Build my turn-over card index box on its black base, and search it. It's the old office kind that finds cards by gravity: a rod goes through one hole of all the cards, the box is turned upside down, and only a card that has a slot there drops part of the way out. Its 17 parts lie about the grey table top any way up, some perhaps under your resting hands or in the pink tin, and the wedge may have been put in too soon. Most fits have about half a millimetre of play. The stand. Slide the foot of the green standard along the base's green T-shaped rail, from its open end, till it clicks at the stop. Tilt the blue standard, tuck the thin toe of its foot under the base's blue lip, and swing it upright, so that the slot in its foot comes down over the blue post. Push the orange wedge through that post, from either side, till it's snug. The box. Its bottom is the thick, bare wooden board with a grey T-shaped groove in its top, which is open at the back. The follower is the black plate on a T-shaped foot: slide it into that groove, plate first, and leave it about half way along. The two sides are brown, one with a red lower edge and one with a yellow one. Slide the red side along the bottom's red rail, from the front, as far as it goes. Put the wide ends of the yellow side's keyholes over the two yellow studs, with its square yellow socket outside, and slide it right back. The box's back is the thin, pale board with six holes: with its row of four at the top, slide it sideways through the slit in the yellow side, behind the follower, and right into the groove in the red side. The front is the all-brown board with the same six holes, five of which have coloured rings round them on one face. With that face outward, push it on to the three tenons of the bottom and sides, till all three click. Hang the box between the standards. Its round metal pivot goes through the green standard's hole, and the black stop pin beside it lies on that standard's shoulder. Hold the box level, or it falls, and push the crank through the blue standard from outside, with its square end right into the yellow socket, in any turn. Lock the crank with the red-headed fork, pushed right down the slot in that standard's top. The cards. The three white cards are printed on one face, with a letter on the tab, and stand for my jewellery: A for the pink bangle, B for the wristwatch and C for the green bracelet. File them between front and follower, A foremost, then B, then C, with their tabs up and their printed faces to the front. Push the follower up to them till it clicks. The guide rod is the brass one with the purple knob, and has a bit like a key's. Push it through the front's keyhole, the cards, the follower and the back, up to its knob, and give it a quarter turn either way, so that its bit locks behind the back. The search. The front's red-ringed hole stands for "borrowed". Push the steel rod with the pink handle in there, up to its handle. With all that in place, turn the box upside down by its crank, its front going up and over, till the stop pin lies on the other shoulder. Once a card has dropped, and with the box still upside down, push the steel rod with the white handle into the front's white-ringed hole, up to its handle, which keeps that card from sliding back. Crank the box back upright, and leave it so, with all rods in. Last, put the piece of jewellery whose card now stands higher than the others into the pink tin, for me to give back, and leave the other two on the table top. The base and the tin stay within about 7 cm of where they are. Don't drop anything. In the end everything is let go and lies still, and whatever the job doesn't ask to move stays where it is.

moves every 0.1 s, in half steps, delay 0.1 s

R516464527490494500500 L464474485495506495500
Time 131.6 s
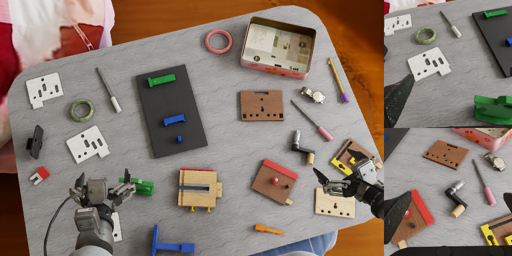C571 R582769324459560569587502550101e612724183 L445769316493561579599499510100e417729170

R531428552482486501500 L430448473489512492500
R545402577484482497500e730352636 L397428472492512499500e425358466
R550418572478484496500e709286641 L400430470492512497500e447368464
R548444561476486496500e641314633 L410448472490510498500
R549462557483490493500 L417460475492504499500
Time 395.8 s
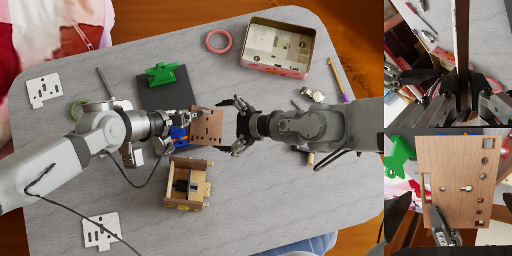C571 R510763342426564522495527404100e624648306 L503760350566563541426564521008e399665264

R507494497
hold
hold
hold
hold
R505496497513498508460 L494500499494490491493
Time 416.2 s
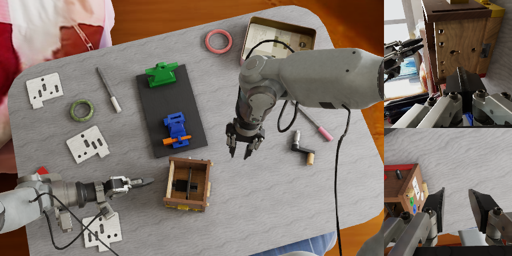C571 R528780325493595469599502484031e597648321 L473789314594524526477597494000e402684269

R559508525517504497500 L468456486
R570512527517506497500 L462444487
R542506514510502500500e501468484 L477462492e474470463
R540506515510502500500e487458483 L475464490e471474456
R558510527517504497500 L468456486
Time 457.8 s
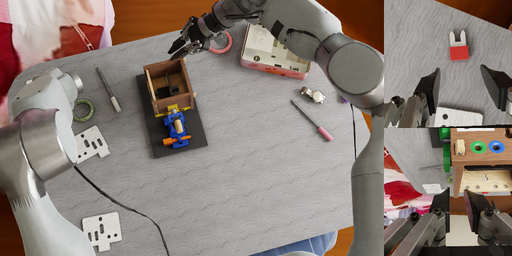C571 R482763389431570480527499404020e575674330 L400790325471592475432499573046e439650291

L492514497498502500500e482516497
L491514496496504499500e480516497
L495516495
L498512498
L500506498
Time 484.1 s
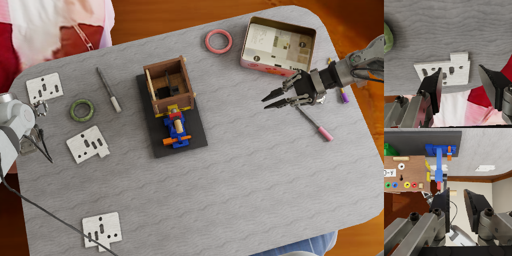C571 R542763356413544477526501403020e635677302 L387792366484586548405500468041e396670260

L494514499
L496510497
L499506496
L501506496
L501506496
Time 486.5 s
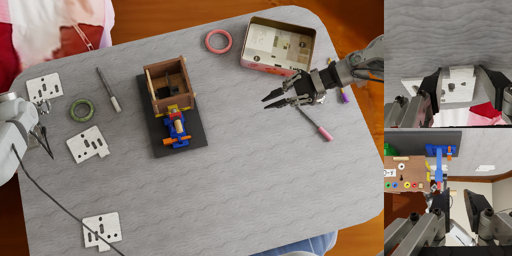C571 R542763356413544477526501403020e635677302 L385804371484587547405500468041e402678269

hold
hold
L498500500498498500460
L498500500498498500460
L502500500500500500471
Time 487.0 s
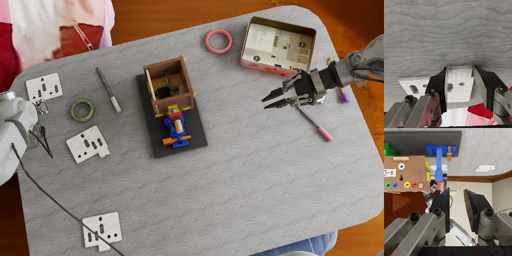C571 R542763356413544477526501403020e634677303 L384804371483587547406500467028e402678269

L500500500500500500474
L500500500500500500474
L500500498500500500474
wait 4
R486500508486506501500 L500478500
R475498516471514501500 L500456500
R473502517472516499500 L511436506499496494490
R477500516474514499500 L530432505496490487490
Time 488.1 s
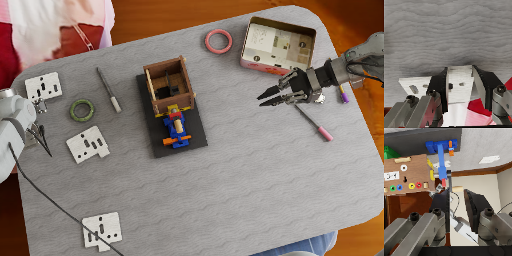C571 R539763357412541477521490403020e632678305 L384801370483587546405499467027e401675268

R484500509482510501500 L527444509496492489490
R482500511482512501500 L539450511495488485490
R477500514473514501500e478498519 L550454507491482480490
R482502511482508501500e478494519 L540460513495488485490e516472515
R486504512482510497500 L540460513495488485490e517470517
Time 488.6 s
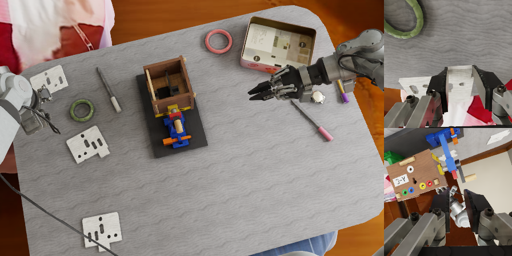C571 R533762361408534480509469405020e628679308 L393789369491592538411509456027e401669267

R481500515476516500500 L542458503489482482490
R482500509482510501500 L531462508494486487490
R482502509482510501500 L536460513496488487490
R477498516476514500500 L548458504489482480490
R482500509482508501500e481494515 L539462511495488485490
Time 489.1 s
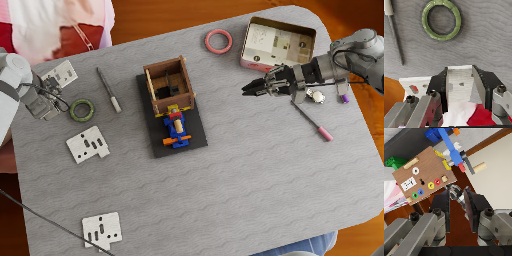C571 R528762364406531484498450413020e625680311 L406780369502596528421519442027e404663270

R482500511482510501500e479494515 L534460514496488487490
R481504515476514498500 L548458504489480480490e516482513
R484502509482510499500 L539462511495486485490e516484513
R480500509482510501500 L532462512494488487490
R477500514475514502500 L544462502489482480490
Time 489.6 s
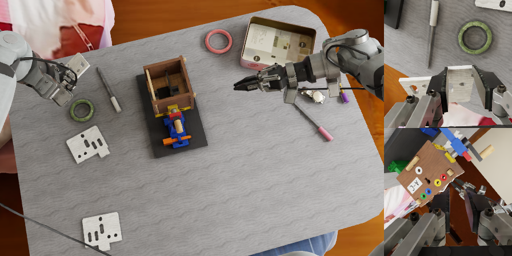C571 R523761368405528488490435425020e622680314 L418771370514597522433526431027e407660273

R481500507482508501500 L537468509495488485490
R482502509482510501500e484494511 L537466509494486487490
R477500516476514500500e481494513 L550460505489480480490
R482504507482508499500 L541464511495488485490
R482500509482510501500 L537466511494488487490
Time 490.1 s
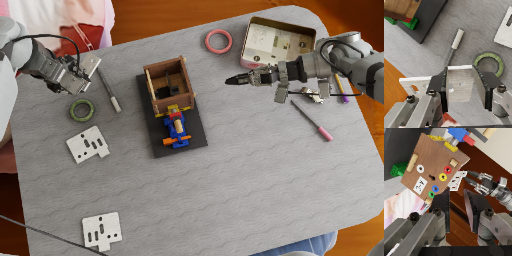C571 R518761371403525494484421441020e619680316 L430763369527595516448528420027e409660274

R478502512474514499500 L552462505489482480490e498512502
R479500504482508501500 L541470507495486485490e494514499
R479498506482508501500 L543472508495486483490
R478500512474514499500e484492509 L557468500490482478490
R479500506482510501500e484488511 L542474503493486484490
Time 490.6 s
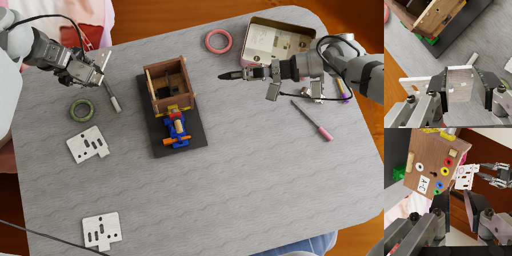C571 R513761375403524500478411460020e617681317 L441755370540591513464529411027e409661275

R479502502482508501500 L542476503493486484490
R478502510474512499500 L559472502487482479490
R481502507482508501500 L546478502493488484490
R479500506482510501500 L546480502493488484490
R478502512474514499500e482488509 L559472502490482478490
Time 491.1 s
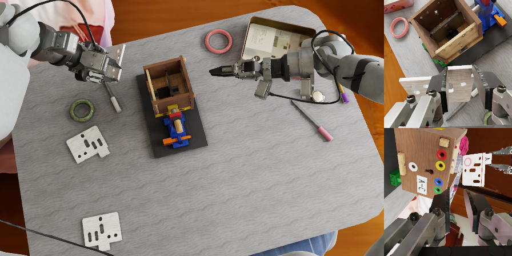C571 R508761378403523505476405479020e614679319 L453749370551585512480525405027e409662275

R479498502482508501500e480484511 L547480500493488484490
R481502505484508499500 L547482500493488484490
R480504511476514500500 L560476503490480478490
R481500505482508501500 L549482501491486484490
R488498498494500501500 L549486499491488484490e502496500
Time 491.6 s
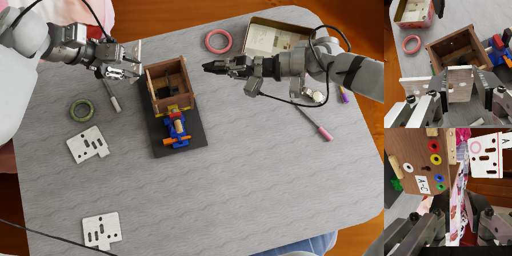C571 R504761381404525512475403501020e611678320 L467743370563577513498518402027e408663274

Re486488508 L562482503490482478490e500500500
Re486486508 L547490498492488486490
L547490498493488484490
L560486503489482480490
L551492497491488484490
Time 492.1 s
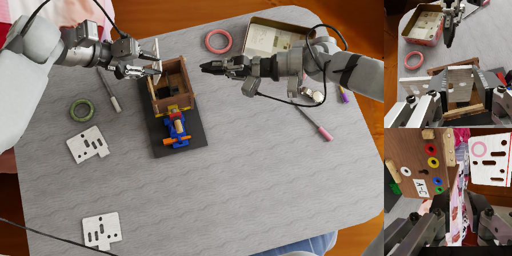C571 R503761381404525511476403503020e609676321 L480740371572567517514509401027e408664274

L545496498494492487490
L540496503494488487490
Re489488504 L539500499492490486490
Re487486506 L531498497494492489490
L518500501497494493490
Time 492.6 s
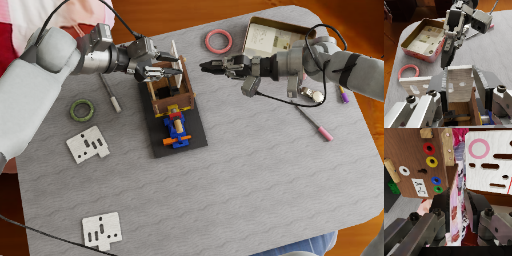C571 R502761381404524511476403503020e608676322 L491739371578559520524500403027e407667273

L512504500
L510510502
L508512501498498498490
L508512503
L508510503
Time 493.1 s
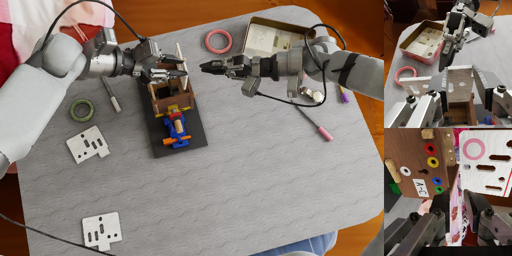C571 R503761381404525511476403503020e607675322 L493740370579558521526499403027e407669273

L507508505
Re489490504 L505508505500498498490
Re489490504 L503504505
hold
L499498504
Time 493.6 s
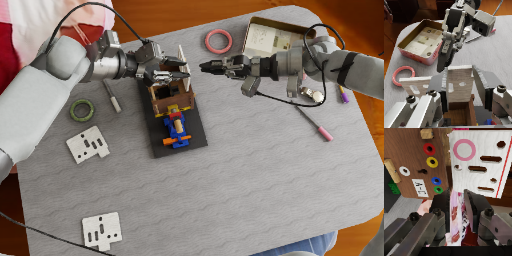C571 R502761381404524511476403503020e605674323 L495743370580557521527498404027e407670274

L499498504
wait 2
L499502504
L501508504
L502514502
L500516500
L498514500
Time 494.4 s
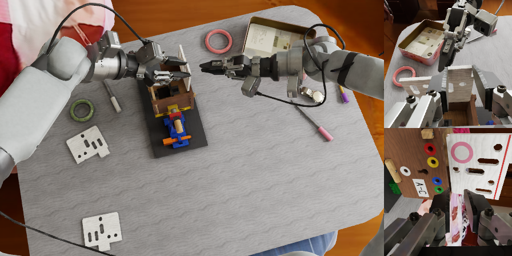C571 R503761381404525511476403503020e605674323 L495744371580556521527498404027e407671275

L498514500
L498516500
L498516500
L496512499
L498506500
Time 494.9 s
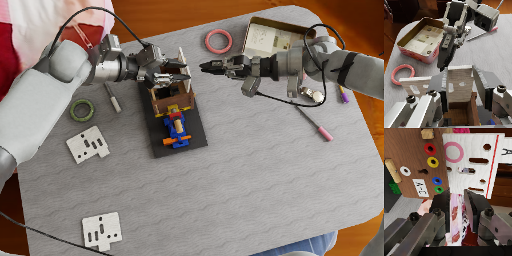C571 R503761381404525511476403503020e605674323 L495747371580556521527498404027e408673275

hold
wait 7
L498520500
L496538499
L494550497
L494544499
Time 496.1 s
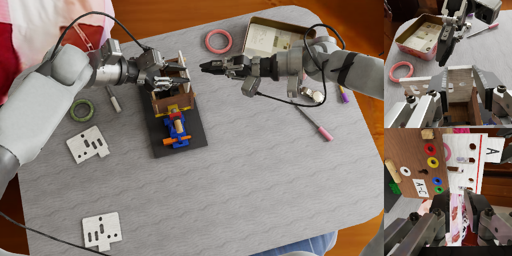C571 R503761381404525511476403503020e605674323 L494752371580556521527498404027e408675276

L496530499
L498524500
L500520500
L498520500
L498518500
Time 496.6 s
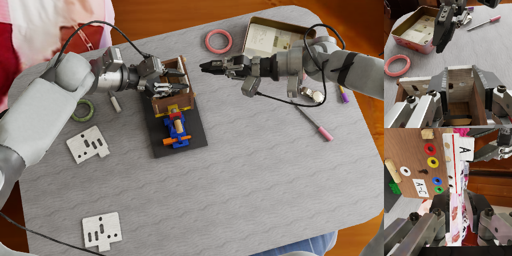C571 R503761381404525511476403503020e605674323 L494760371580556521527498404027e409679277

L498514500e507492507
L500514500e507490507
L498514502
L500510502
L500506500
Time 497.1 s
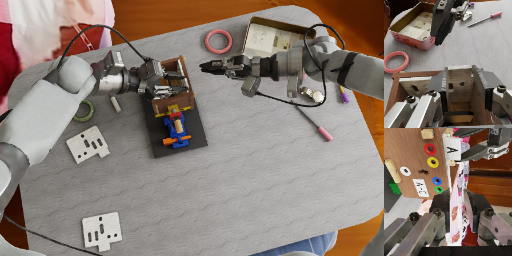C571 R503761381404525511476403503020e605674323 L494763371580557521527498404027e411679278

hold
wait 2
L500500500500500500514
L500498502500500500508
L500498502500500500506
hold
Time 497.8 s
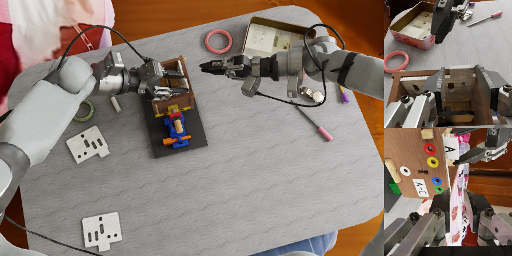C571 R503761381404525511476403503020e605674323 L494764371580557521527498404035e411679278

L477480494
L453462488
L462468495
L490484500
L505496497
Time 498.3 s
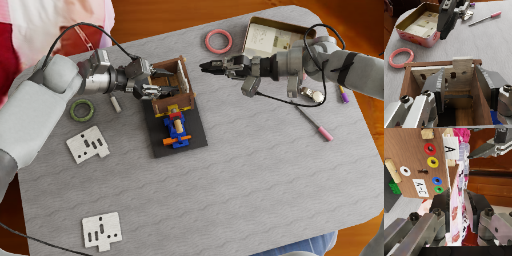C571 R503761381404525511476403503020e605674323 L487760370580557522528498404035e408677275

L503498496
L502498498
hold
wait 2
L488498474505510509509
L475500445511520516509
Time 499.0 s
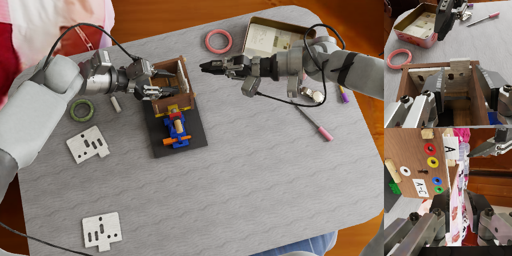C571 R503761381404525511476403503020e605674323 L488760369580556521527498404035e408677275

L481496458508516512507
L483500456508516512500
L478504441511522518500
L481500458508514512500
L485498457508516512500
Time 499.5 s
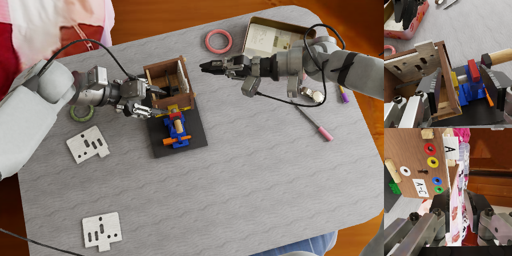C571 R503761381404525511476403503020e605674323 L481761356574567513509510401044e403669269

L476508441511522518500
L483500458508516512500
L485502457508516512500
L476510443511522518500
L483504458508516512500
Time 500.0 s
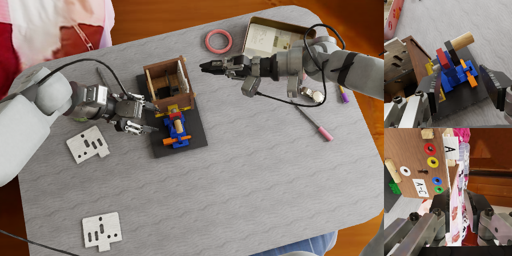C571 R503761381404525511476403503020e605674323 L476763343565575507490518402044e400663264

L487504457508516512500
L478510443511522516500
L485504457506516511500
L485506457508516512500
L475514445511522518500
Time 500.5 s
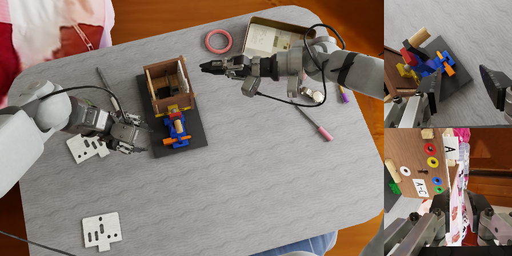C571 R503761381404525511476403503020e605674323 L471765333558582504474522406044e397659258

L486508455506514511500
L489506457508516512500
L475514445511522516500
L487508457506514511500
L488510455508516512500e496480477
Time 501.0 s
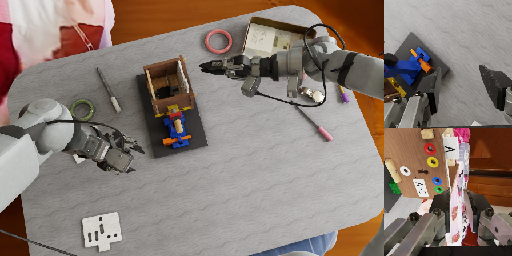C571 R503761381404525511476403503020e605674323 L465769319545589502454525415044e394654250

L479516446513522517500e493478468
L486512453506516511500
L488510453506516511500
L477516447511522518500
L488512455506514511500
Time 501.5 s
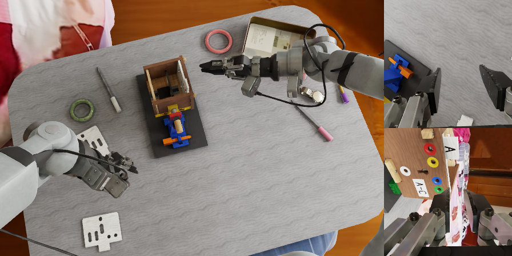C571 R503761381404525511476403503020e605674323 L460772310534594504439525425044e393651245

L490512456506516509500
L477518449511522516500
L490514454506514511500
L492512454508516512500
L477518447511522516500
